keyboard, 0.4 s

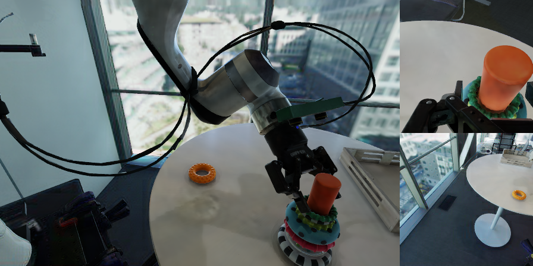R 228 296 268, 32 59 -74, -92 0 -40, 77. Camera 432, 0 47 88, 100 0 0

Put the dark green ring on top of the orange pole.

> x1
